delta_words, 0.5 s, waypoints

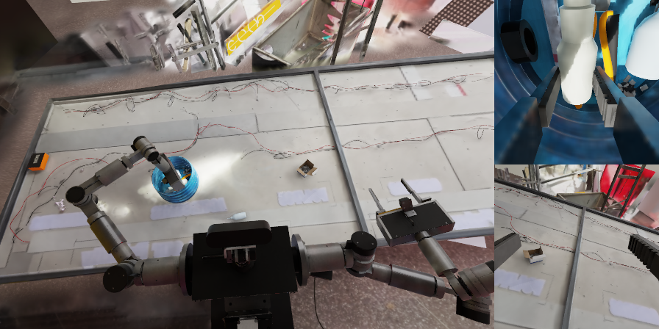R 422 744 303, -10 35 93, 94 -26 21, 92. L -345 1116 489, 9 99 7, -55 -1 83, 25. Camera 1174, -2 89 46, 100 2 0

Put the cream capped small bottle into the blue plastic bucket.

L down 14 tipaway 0 open 17
